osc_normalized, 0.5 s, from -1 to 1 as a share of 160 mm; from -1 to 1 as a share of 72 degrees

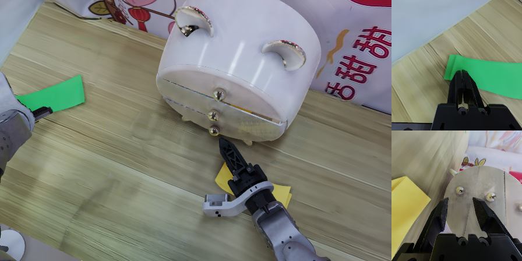R 318 44 64, 63 75 -22, 1 27 96, 45. L 256 462 15, 41 50 -76, 78 -63 1, 0. Camera 110 16 711, 32 13 -94, 39 -92 0

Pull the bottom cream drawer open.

[0.000, 0.000, 0.000, 0.000, 0.000, 0.000, -0.11, -0.140, -0.204, 0.006, 0.000, -0.001, 0.000, 1.00]
